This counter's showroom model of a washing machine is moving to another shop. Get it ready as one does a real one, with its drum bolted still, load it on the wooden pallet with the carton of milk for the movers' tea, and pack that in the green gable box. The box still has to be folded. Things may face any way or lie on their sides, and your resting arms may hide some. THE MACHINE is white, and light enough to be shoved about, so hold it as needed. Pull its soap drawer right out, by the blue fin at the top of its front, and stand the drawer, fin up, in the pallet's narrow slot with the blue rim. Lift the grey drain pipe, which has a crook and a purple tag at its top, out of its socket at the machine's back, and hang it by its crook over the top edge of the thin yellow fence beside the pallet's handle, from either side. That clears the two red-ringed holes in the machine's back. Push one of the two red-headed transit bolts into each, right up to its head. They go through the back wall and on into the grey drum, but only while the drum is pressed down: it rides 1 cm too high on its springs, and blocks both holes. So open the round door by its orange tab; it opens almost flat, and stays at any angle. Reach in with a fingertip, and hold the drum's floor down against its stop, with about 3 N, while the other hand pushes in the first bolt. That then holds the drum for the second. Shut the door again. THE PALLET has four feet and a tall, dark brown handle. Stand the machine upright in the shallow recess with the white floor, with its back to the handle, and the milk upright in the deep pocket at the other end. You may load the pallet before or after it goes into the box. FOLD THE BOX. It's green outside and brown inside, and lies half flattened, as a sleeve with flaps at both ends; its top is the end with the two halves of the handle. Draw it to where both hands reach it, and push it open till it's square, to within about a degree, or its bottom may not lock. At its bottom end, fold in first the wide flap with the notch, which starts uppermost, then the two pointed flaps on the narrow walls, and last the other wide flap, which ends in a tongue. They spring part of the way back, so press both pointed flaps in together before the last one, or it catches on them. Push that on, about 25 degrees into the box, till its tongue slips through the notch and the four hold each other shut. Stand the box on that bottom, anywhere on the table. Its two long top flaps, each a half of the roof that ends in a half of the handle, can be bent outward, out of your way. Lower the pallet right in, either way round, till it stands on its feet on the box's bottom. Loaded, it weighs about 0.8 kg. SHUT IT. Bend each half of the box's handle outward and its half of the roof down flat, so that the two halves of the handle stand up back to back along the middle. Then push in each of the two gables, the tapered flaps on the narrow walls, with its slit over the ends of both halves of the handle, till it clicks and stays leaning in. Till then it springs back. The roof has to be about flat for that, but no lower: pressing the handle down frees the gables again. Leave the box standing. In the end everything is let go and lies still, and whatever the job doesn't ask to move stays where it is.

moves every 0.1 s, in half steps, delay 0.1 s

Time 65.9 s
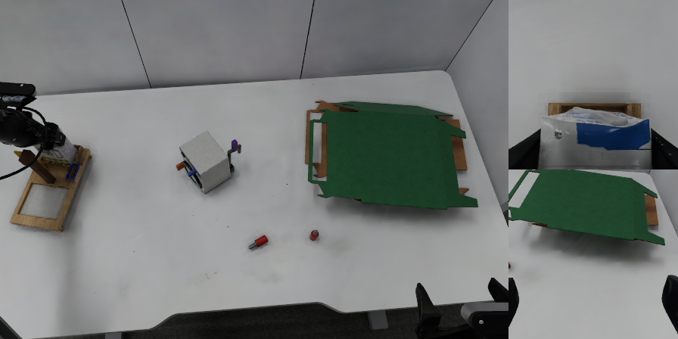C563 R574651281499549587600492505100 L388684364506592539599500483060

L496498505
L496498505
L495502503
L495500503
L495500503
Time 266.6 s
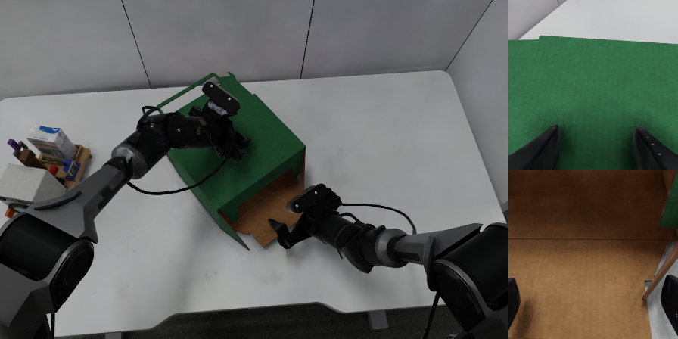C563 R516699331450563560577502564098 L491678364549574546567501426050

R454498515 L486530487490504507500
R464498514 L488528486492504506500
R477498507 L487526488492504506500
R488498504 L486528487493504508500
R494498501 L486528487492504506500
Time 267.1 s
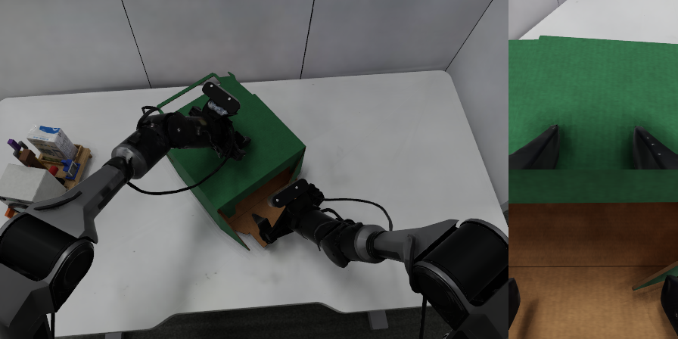C563 R508699333450563560578502563098 L491678364549574546567501426050

R494498501 L486528487492504506500
R494498501 L486528487492504506500
R494498501 L486530487490504507500
R494498501 L486528487493504508500
R493498499 L486528487492504506500
R496498500 L485528488492504506500
L485528488492504506500
L486528487492504506500
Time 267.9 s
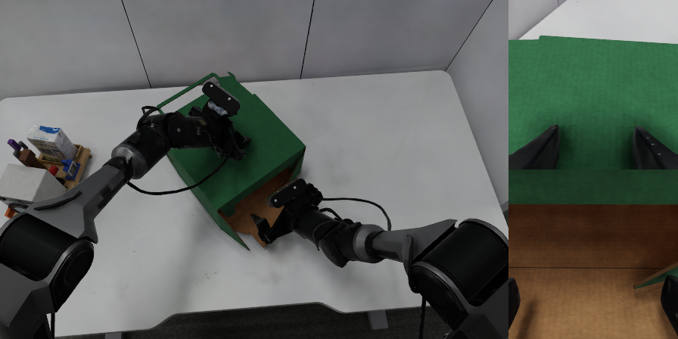C563 R508699333450563560577501563098 L491678364549574546567501426050

L486528487492504506500
L486528487490504507500
R487498514 L486528487490504507500
R476498528 L486528487492504506500
R471498535 L487528488492504506500
R472498537 L487528488493504508500
R487498518 L486528487492504506500
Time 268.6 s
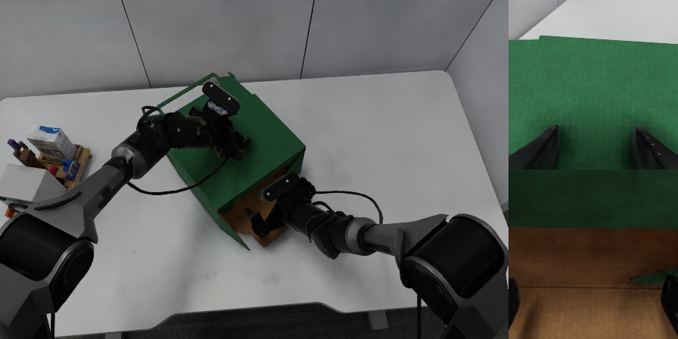C563 R503699338450563560577501564098 L491678364549574546568501426050

R503498501 L486528487492504506500
R513498486 L486528487492504506500
R520498478 L486528487492504506500
R524494472 L486530487490504507500
R524490472 L486528487492504506500
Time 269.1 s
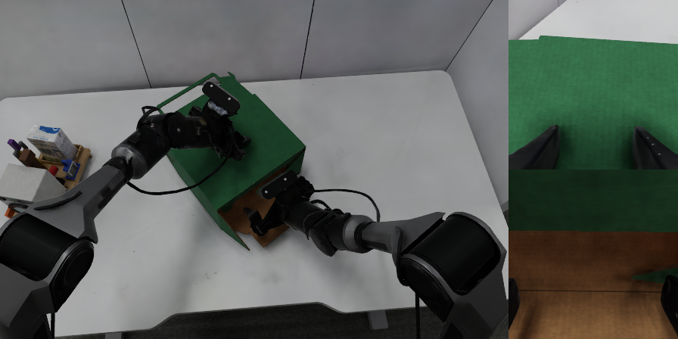C563 R504699337451564559577501564098 L491678364549574546568501426050

R536488460501502502488 L486528487492504506500
R547488447499502498488 L486528487493504508500
R559488432496500497477 L486528487492504506500
R567488424495500496482 L486528487492504506500
R567482424497502499482 L485528488493504508500
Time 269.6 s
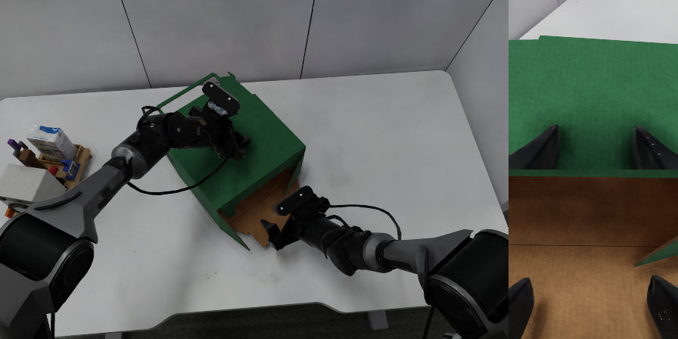C563 R514697325452566558577500564071 L491678364549574546568501426050

R562474428498502501489 L486528487492504506500
R552464440505502504494 L485530488490504507500
R543456451509502509500 L485528488493504508500
R533462463508500507500 L486528487492504506500
R527470473506502508500 L486528487492504506500
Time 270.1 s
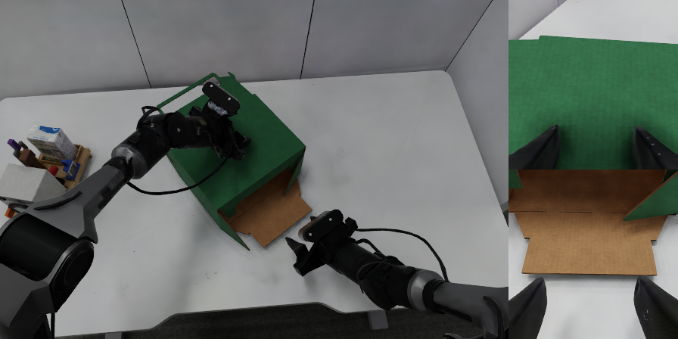C563 R522690314450562560577500564060 L491678364549574546568501426050

R518486482 L486528487492504506500
R514498488 L486528487492504506500
R510502493 L486528487491504509500
R509502495 L486530487493504508500
R509502495 L485528488492504506500
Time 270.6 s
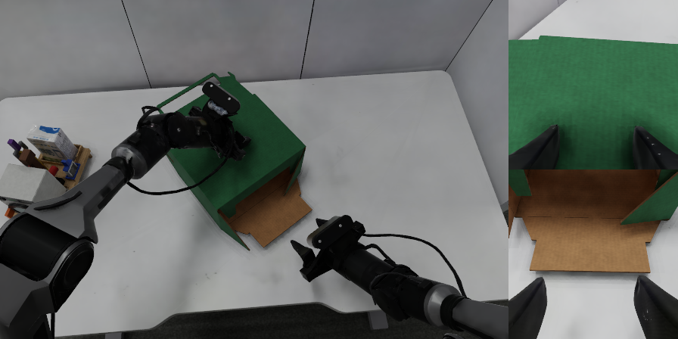C563 R524687312448559562577500564060 L491678364549575546568501426050

R509502495 L485528488492504506500
R508502494 L486528487492504506500
R508504494 L488528486492504506500
R508504494 L486528487492504506500
R508504494 L486528487492504506500
R508504494 L486528487492504506500
R508504494 L486528487492504506500
R507502496 L486528487492504506500
R505500497 L486528487492504506500
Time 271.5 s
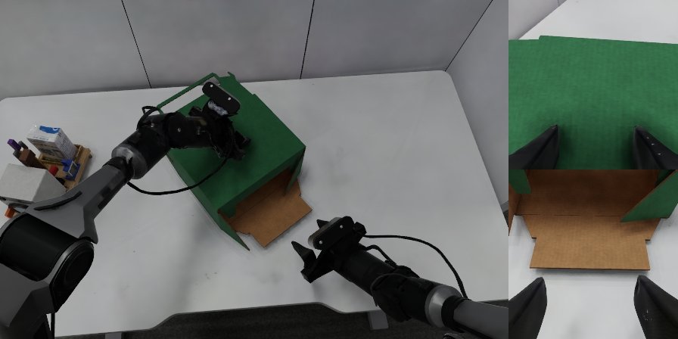C563 R524687312449559562577500564060 L491678364549575546567501426050

L489526488492504506500
L490524489494504505500
L490524489494504505500
L490524489494504505500
L491524491494502505500
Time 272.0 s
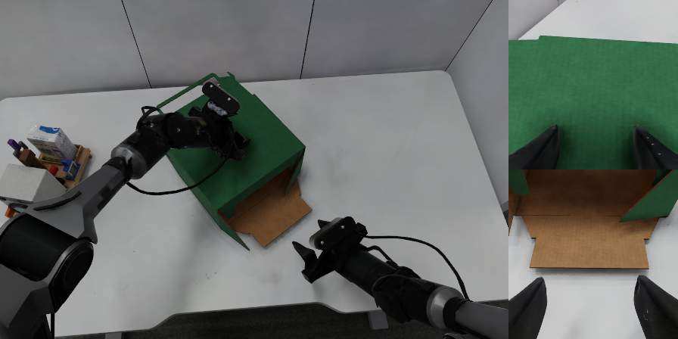C563 R525687312449559562577501564060 L491678364549575546567501426050

L491522491494502505500
L491522491494502505500
L491522491494502505500
L493524490494502505500
L493524490494502505500
L491522491494502505500
L491522491494502505500
R484504499499500498513 L492526488494502505500
R470508498499500498513 L491528487494502505500
R446514496499502498529 L491530487494502505500
R429516498499504498523 L493532486494504505500
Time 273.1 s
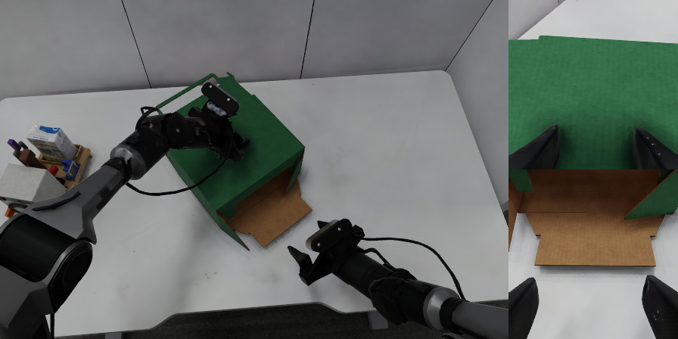C563 R522688310449561561577501564078 L491678364548575546567501426050

R418514501500504500515 L494532488494504505500
R413514501500506500506 L494532488494504505500
R421518509 L494532488494504505500
R430520517 L494532488494504505500
R446522530 L495532489492504506500
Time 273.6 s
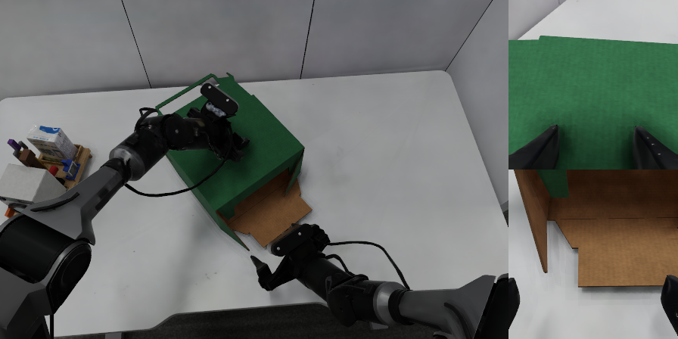C563 R507693309451563560579502562098 L490678364549574546568501426050

R456524538 L495532489492504506500
R467522541 L494532488492504506500
R475520544 L494532488492502506500
R493510544 L495532489492502506500
R511504544 L495532489492504506500
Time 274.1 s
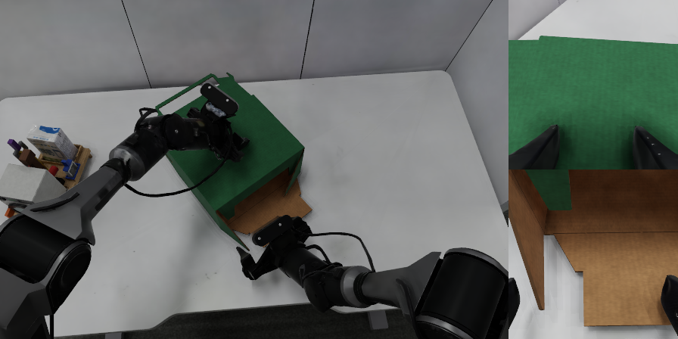C563 R501699316452564560579501562098 L490678364549574546568501426050

R519498546 L495532489492504506500
R519498551 L495532489492504506500
R515500555 L495530489492502506500
R508500559 L495530489492502506500
R499500559 L495532489492504506500
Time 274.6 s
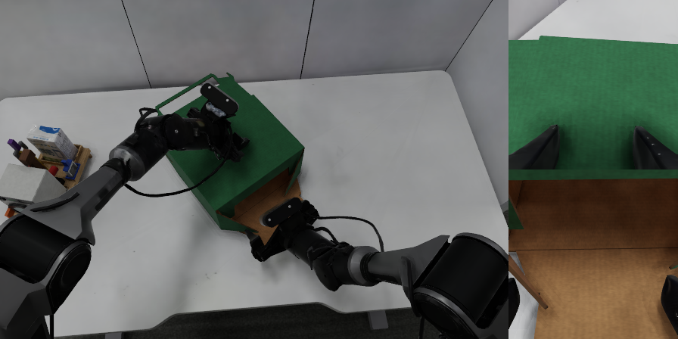C563 R505698325451562561579501562099 L490678364549574546568501426050

R491500558 L495532489492504506500
R486500556 L495532489492504506500
R482500554 L495532489492504506500
R480500548 L494532488492504506500
R478502545 L495532489492504506500
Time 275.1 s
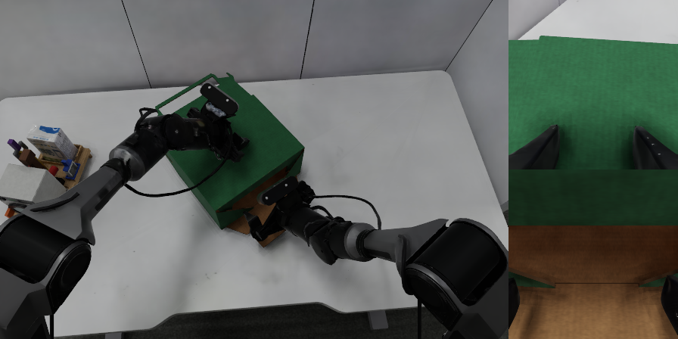C563 R503698336451563560578501563099 L490678364549574546568501426050

R480500535 L495532489492504506500
R483500529 L495532489492504506500
R492498515 L495532489492504506500
R500496504 L495532489492504506500
R506496495 L495530489494502505500
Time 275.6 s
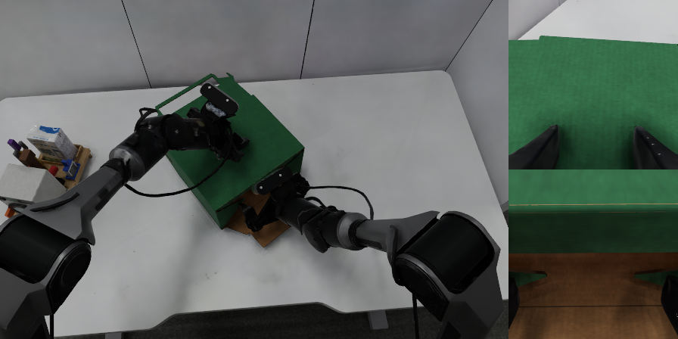C563 R501699339451563560578501562099 L490678364549574546568501426050

R512496487 L495530489494502505500
R515492481 L495530489494504505500
R515488481 L495530489494504505500
R526486467503500501488 L495530489494504505500
R536484452502500499488 L495530489492504506500
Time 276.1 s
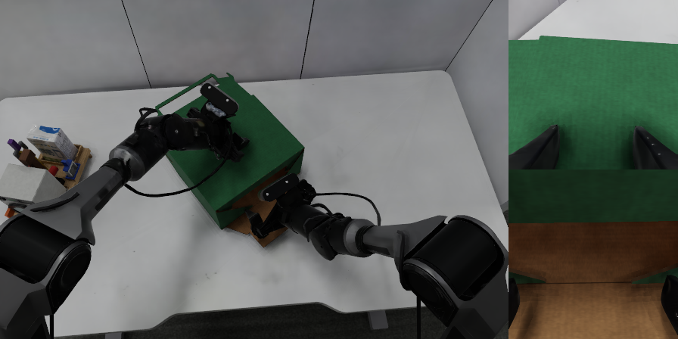C563 R506699334452565560579501562093 L490678364549574546568501426050

R549486437498500496477 L495530489492504506500
R553486428498500496482 L495530489494502505500
R554480430499500498481 L495530489494502505500
R551474432502500499489 L495530489492502506500
R540462446507500505495 L495530489492502506500
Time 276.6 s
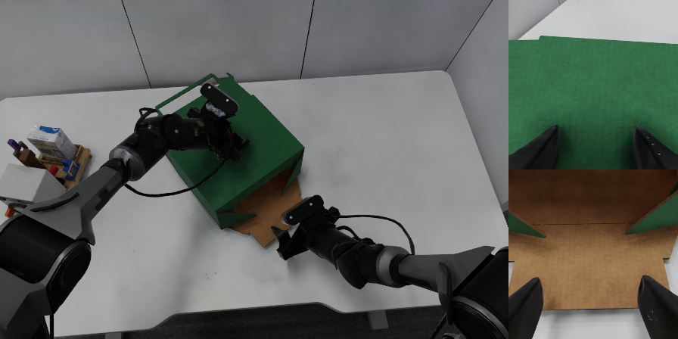C563 R518695320454566559579501561061 L490678364549574546568501426050

R531454455511500508500 L495530489494504505500
R520458469511498508500 L495530489494504505500
R514466479510498506500 L495530489494504505500
R506480490506500504500 L495530489494504505500
R502492495 L495530489494504505500
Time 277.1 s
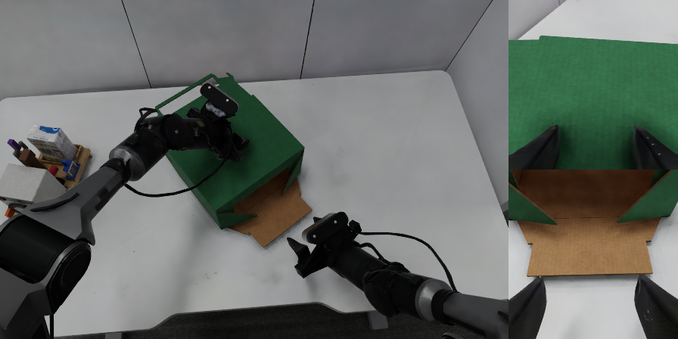C563 R523687313451560563579501561061 L490678364549574546568501426050

L495530489494504505500
L495530489494504505500
L495530489494504505500
R497498499 L495530489494504505500
L495530489494504505500
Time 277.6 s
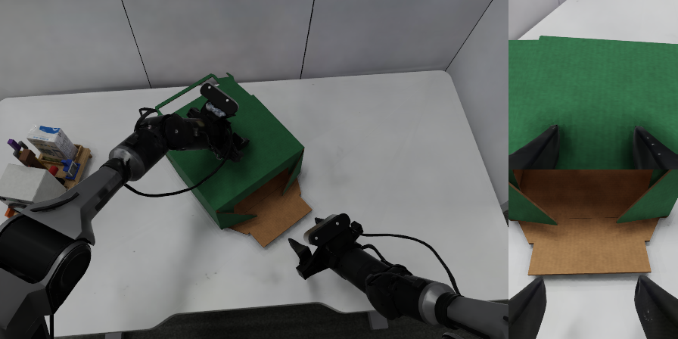C563 R523687313451560563579501561061 L490678364549574546567501426050

L495530489492502506500
L495530489492502506500
L496530488494502505500
L496530488494504505500
L495530489494504505500
L495530489494502505500
L501530493494502505500
L504528495494502505500
L503528496494502505500
L501528497494502505500
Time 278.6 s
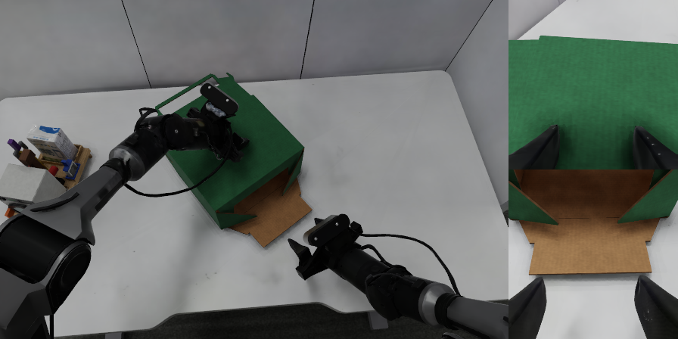C563 R523687313451560563579501561061 L490678364549574546568501426050

L501528497494502505500
L501528497494502505500
L501528497496502505500
L501528497496502505500
L501528497496502505500
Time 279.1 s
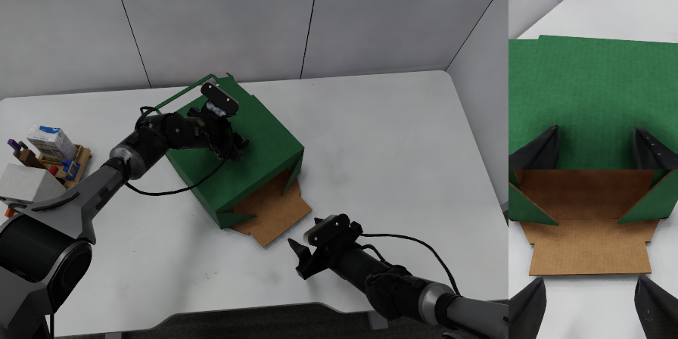C563 R523687313451560563579501561061 L490678364548575545567501426050

L501530497495502503500
L501530497495502503500
L501528497496502505500
L501528497496502505500
L501530497496502505500
L501528497495502503500
L504528500495502503500
L509526504496502505500
L509526504496502505500
L507526501495502503500
L504526498496502505500
L501526497496502505500
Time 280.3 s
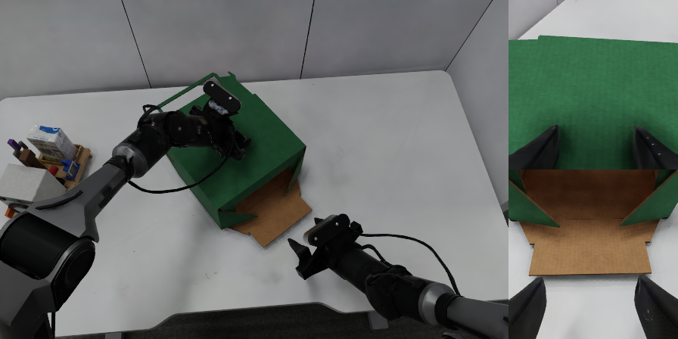C563 R523687313451560563579501561061 L491678364549575545567501426050

L501528497495500503500
L503526496495500503500
L501526497496502505500
L501528497496502505500
L503528496495500503500
L501526497495500503500
L501526497496502505500
L501528497496502505500
L501528497495500503500
L501526497496500505500
R497524504495500496500 L500526496496502505500
R494548505491498491500 L497528495495502503500
R491564509488498490500 L497528495496502505500
R489562510487500491500 L499528494496502505500
R488544511490500494500 L499528494496502505500
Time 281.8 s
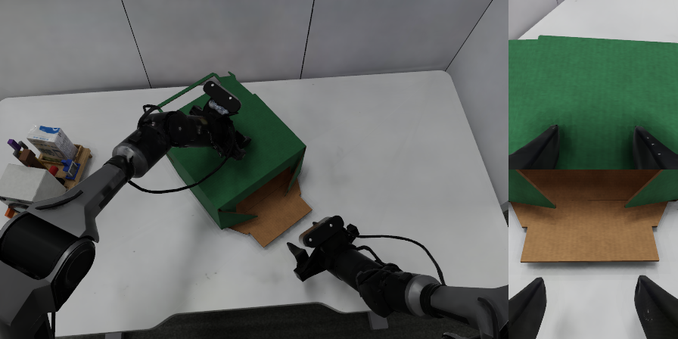C563 R522694313453565560579500562061 L491678364548575545567501426050

R488536513492500497500 L499528494495500503500
R488532513494500496500 L497528495495500503500
R489528514 L497528495495500503500
R491524513496500497500 L497528495496502505500
R491520513 L499528494496502505500
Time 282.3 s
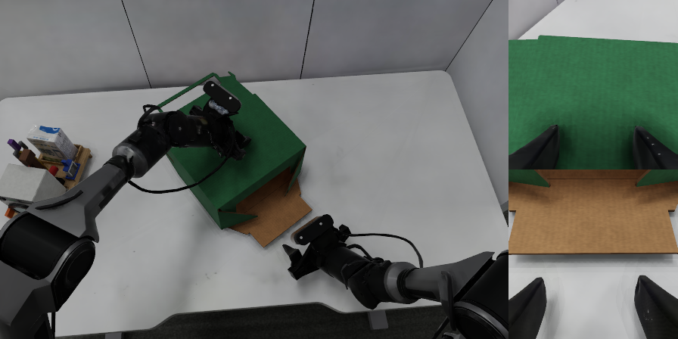C563 R521702315456570556578500562061 L491678364548575545567501426050

R491518513 L499528494496502505500
R489516514497500499500 L497528495496502505500
R489516514 L497528495495500503500
R491514513 L497528495495500503500
R496510509 L499528494496502505500
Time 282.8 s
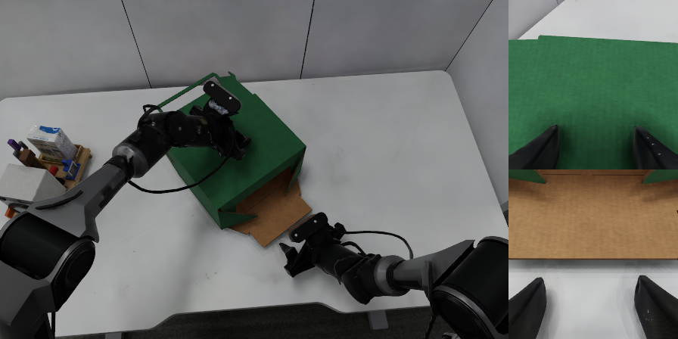C563 R519705316456571555578500562061 L491678364548575545567501426050

R496506506 L499528494496502505500
R496504506 L497528495496502505500
R496504506 L497528495495500503500
R498504505 L497528495495500503500
R497504504 L499528494496502505500
R497504504 L499528494496502505500
R497504504 L497528495496502505500
R497504504 L497528495495500503500
R497504504 L497528495495500503500
R497504504 L499528494496502505500
R499504503 L499528494496502505500
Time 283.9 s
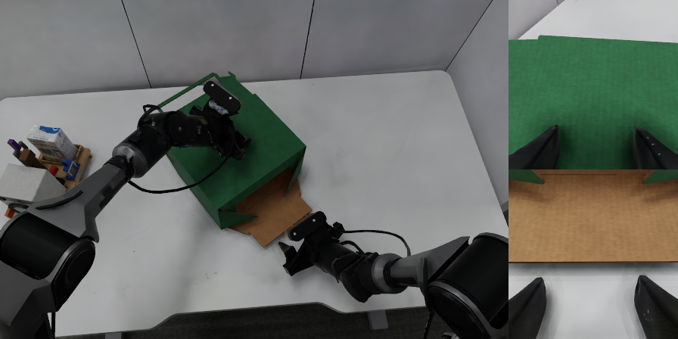C563 R519705317456571555578500562061 L491678364548575545567501426050

L497528495496502505500
L497528495495500503500
L497528495495500503500
L499528494496502505500
R495500507 L499528494496502505500
R491500513 L497528495496502505500
R487500518 L497528495496500505500
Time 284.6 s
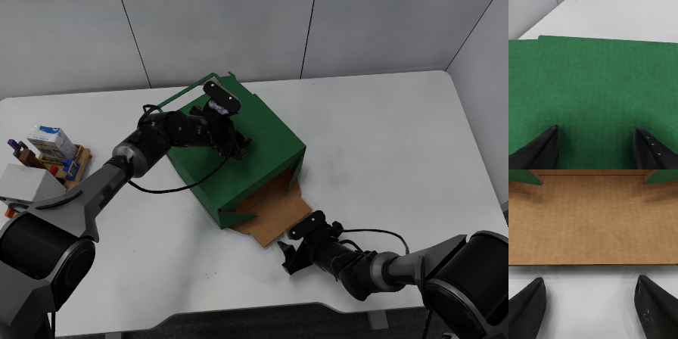C563 R518705318456571556578500562061 L491678364548575545567501426050

R488502515 L497528495495500503500
R490504512 L499528494495500503500
R492502511 L497528495496502505500
R494494510 L497528495496502505500
R493488508 L497528495496500505500
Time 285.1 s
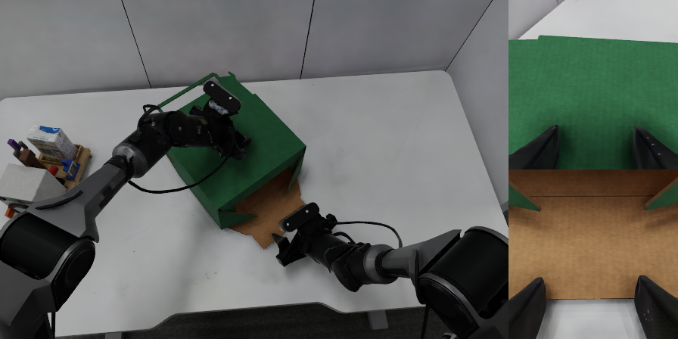C563 R515705321455570556579500562061 L491678364548575545567501426050

R495482507 L499528494495500503500
R495472507 L499528494495500503500
R495472507 L497528495496502505500
R498476505 L497528495496502505500
R499486503 L497528495496500505500
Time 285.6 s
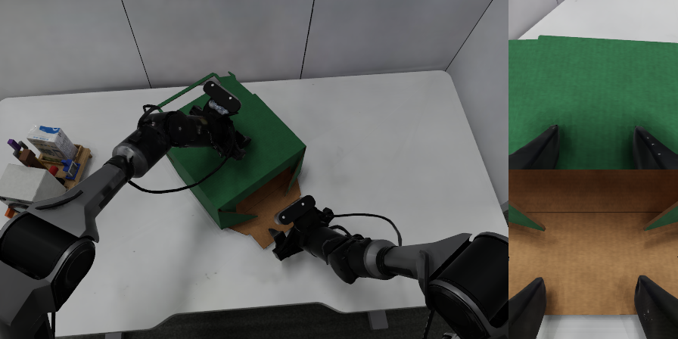C563 R514701323456571555578501562061 L491678364548575545567501426050

R502490499 L497528495495500503500
R502492499 L497528495495500503500
R502494499 L497528495496502505500
R502494499 L499528494496502505500
R502494499 L499528494496502505500
R502494499 L497528495495500503500
R502494499 L497528495495500503500
R502494499 L497528495496502505500
R500494500 L499528494496502505500
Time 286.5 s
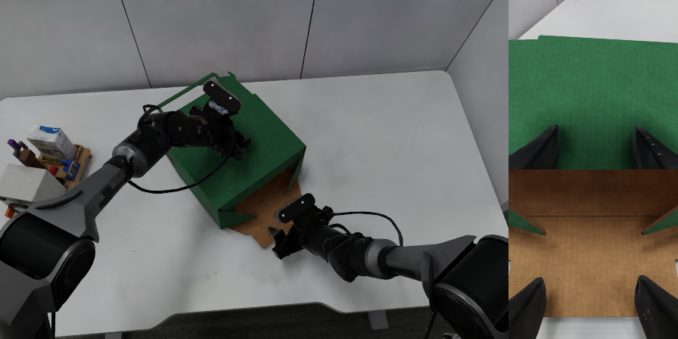C563 R514700323456571555578500562061 L491678364548575545567501426050

L499528494496502505500
L497528495495500503500
L497528495495500503500
L497528495496502505500
R493500495504500498500 L499528494496502505500
R486500489504500495500 L499528494496502505500
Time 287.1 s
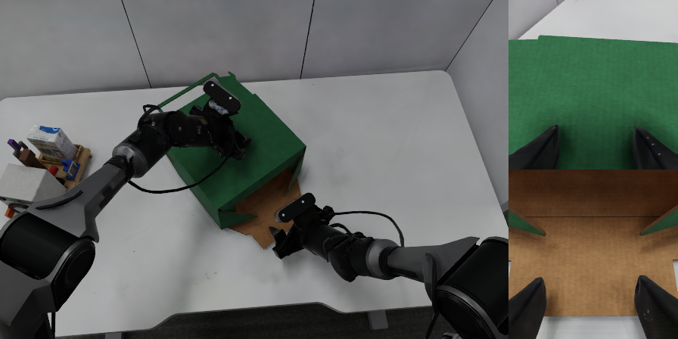C563 R514700323456571555578500562061 L491678364548575545567501426050

R475502481507500492500 L497528495496502505500
R469502478510502488500 L497528495495500503500
R465502475513502486500 L497528495495500503500
R465504475512502485500 L499528494496502505500
R471512479511502486500 L499528494496502505500
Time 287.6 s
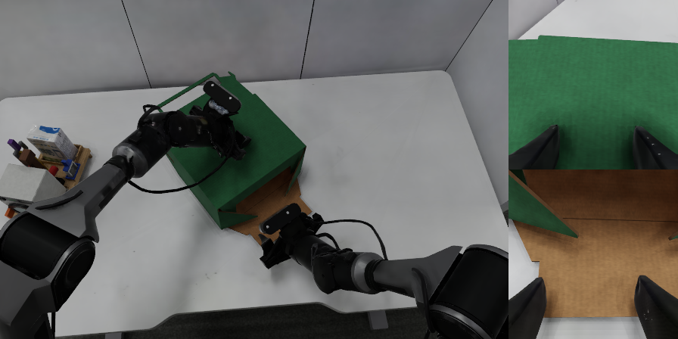C563 R507699318461571559578491562061 L491678364548575545567501426050

R478516482511502486500 L497528495496502505500
R489522492508502489500 L497528495495500503500
R500524500505502493500 L497528495495500503500
R505522504 L499528494496502505500
R505518504 L499528494496502505500
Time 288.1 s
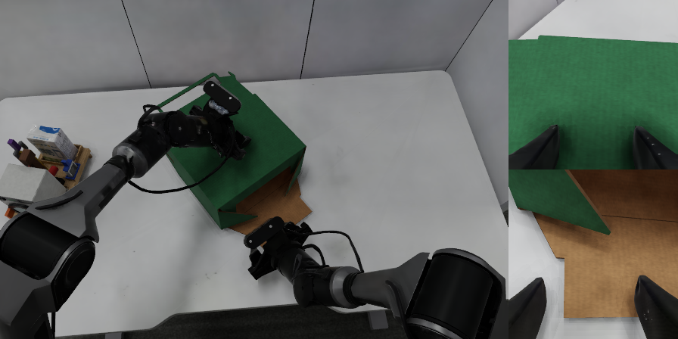C563 R504702316466570562577484561061 L491678364548575545567501426050

R504514503 L497528495496502505500
R504510503 L497528495496500505500
R507508505 L497528495495500503500
R513508509 L497528495495500503500
R517508512 L499528494496502505500
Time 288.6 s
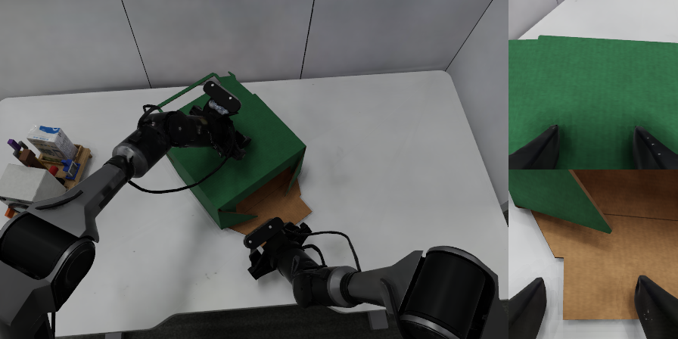C563 R504703316465570562577484561061 L491678364548575545567501426050

R519510511 L499528494496502505500
R520510508 L497528495496500505500
R521510505 L497528495495500503500
R517510503 L497528495495500503500
R513510500 L499528494496502505500
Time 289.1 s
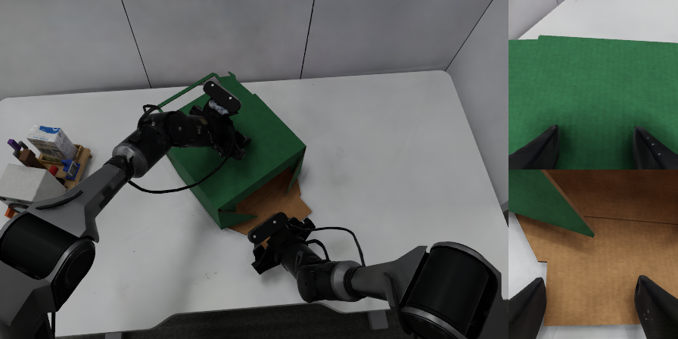C563 R506703319465569563578483561061 L491678364548575545567501426050

R510510497 L499528494496502505500
R509510495 L497528495496500505500
R509510495 L497528495495500503500
R509510495 L497528495495500503500
R509504495 L497528495496502505500
R509498495 L499528494496502505500
R508490498 L499528494496502505500
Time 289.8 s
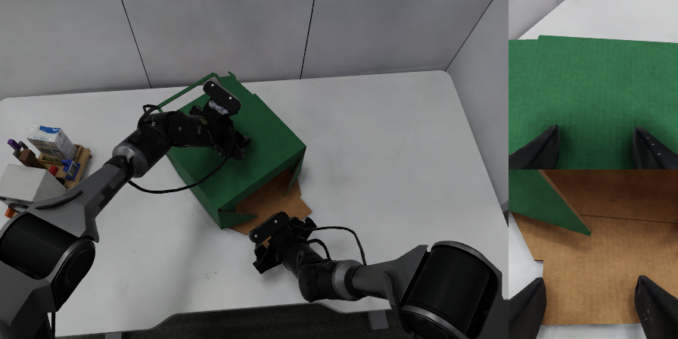C563 R506703319465570563578483561061 L491678364548575545567501426050

R506484499 L497528495495500503500
R504480500 L497528495495500503500
R503478501 L497528495496500505500
R499478503 L499528494496502505500
R495476507 L497528495496502505500
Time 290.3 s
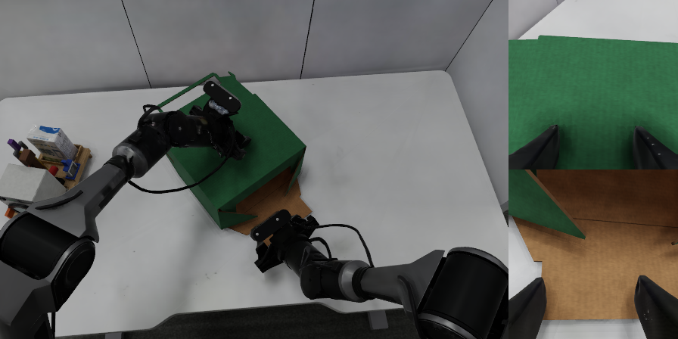C563 R507699319466570563578483561061 L491678364548575545567501426050

R493474508 L497528495496502505500
R493474508 L497528495495500503500
R493478508 L499528494495500503500
R493480508 L499528494496502505500
R493484508 L497528495496502505500
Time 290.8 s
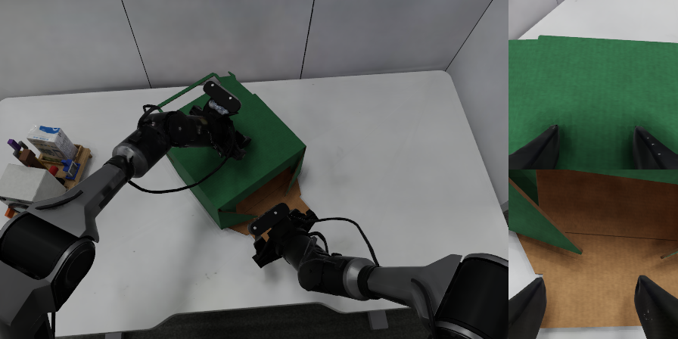C563 R506695320466570563578483561061 L491678364548575545567501426050

R495486507 L497528495496500505500
R496490505 L497528495495500503500
R496494502 L497528495495500503500
R496496502 L497528495496502505500
R496496502 L499528494496502505500
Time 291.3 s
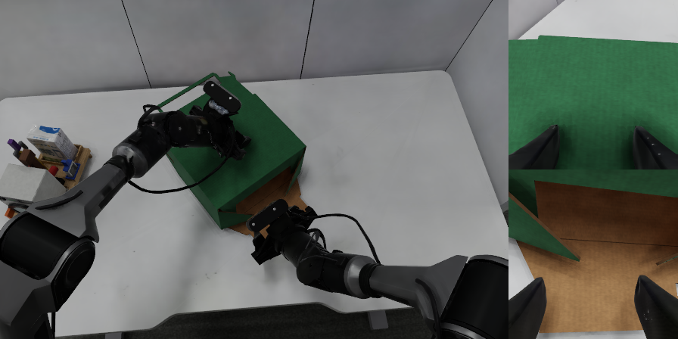C563 R505693321467570563578483561061 L491678364548575545567501426050

R496496502 L499528494496502505500
R496496502 L499528494495500503500
R496496502 L497528495495500503500
R496496502 L497528495496500505500
L497528495496502505500
R498496501 L497528495496502505500
L499528494496502505500
L499528494495500503500
L497528495495500503500
L497528495495500503500
R511492495501500506500 L497520495496502505500
R523486488501500511500 L499512494496502505500
R542480481502498517500 L499506494496502505500
R552480474501496520500 L497498495495502503500
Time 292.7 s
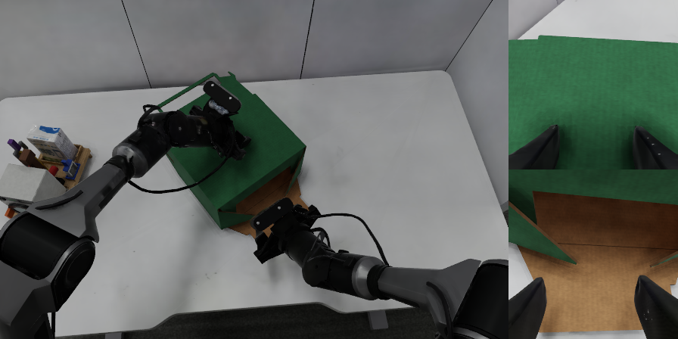C563 R507691321463568564578485561061 L491678364548575545567501426050

R555478472502496521500 L499490494
R554478470502496521500 L500484496
R550480470502496521500 L501484497
R545482473501496520500 L504486500
R532486479501498515500 L505486502
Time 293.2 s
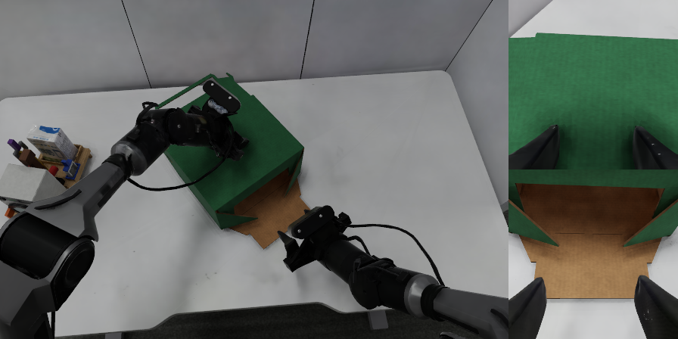C563 R519685316453560564579496562061 L490678363547578542566501425050

R522488486502498513500 L505486502
R512494492503498505500 L505486502
R504498495 L505486502
R502500495 L505474502
R503502496 L505462502
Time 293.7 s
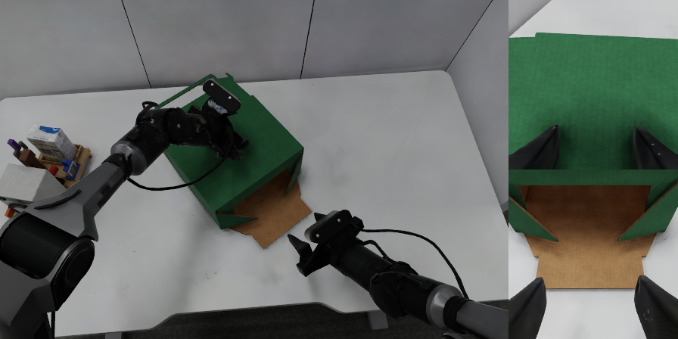C563 R522683314449557564578500562061 L490678363547578542566501425050

R503502496 L507444501
L509428504
L501418515507498496500
L495410525511498495500
L459424548513498495500
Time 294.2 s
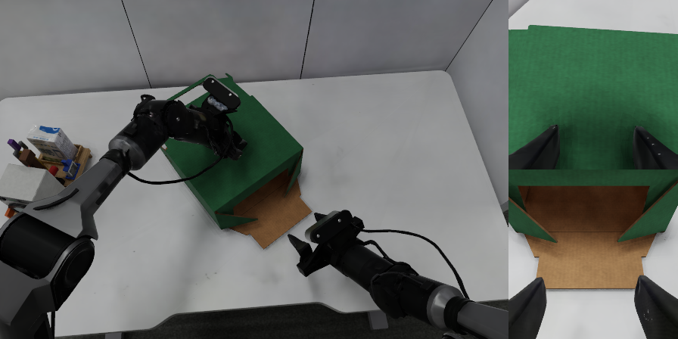C563 R522683314449557564578500562061 L489676361545582536565497424050

L424444568512498496500
L398460581512500496489
L391468582513504495489
L392470579515506495487
L394466579517508494492
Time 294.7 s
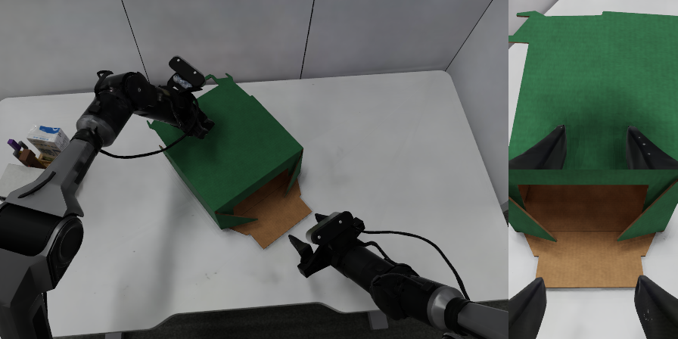C563 R523683313449557564578500562061 L471675372544583534565497424038

L402464572519508493492
L408464567521506492495
L431462555521506492500
L451460545521504494500
L480454531518502495500
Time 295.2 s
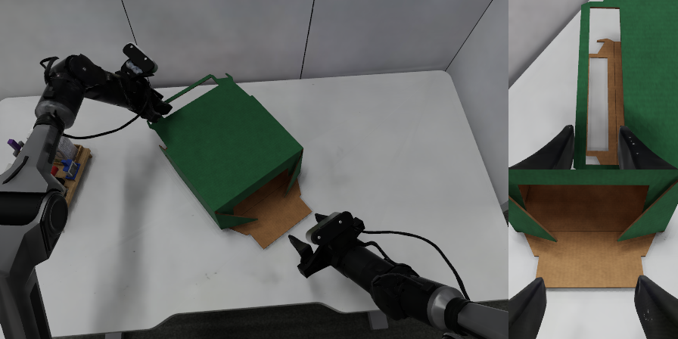C563 R523683313449557564578500563061 L448678383549580535561497421029

L498452523516502496500
L505450520516500496500
L505450520516498496500
L505452520516498496500
L505452520516498496500
